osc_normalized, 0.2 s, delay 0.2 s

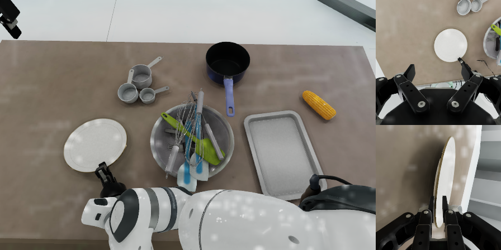R 354 264 52, 74 49 -45, 37 26 89, 15. L 521 396 429, -4 -2 -100, -13 -99 3, 87. Camera 143 -4 790, 45 1 -89, 3 -100 0

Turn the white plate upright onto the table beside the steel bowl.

[-0.001, -0.002, -0.045, -0.011, 0.024, -0.001, 0.55, 0.000, 0.000, 0.000, 0.000, 0.000, 0.000, -0.99]
